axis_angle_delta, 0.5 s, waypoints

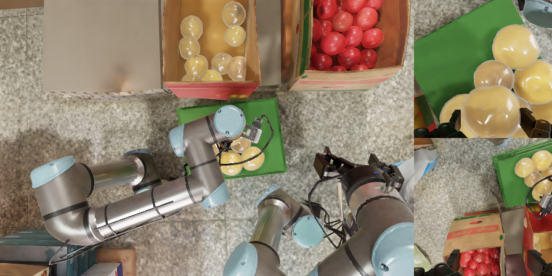R 261 -226 514, 46 -1 -89, 0 100 -1, 87. L 302 31 131, -1 0 -100, -98 20 1, 78. Camera 212 4 1205, 5 10 -99, 16 -98 -9

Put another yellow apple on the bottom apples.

right gripper: 8.8
left position: 0.1 -0.1 3.2; gripper: 8.8
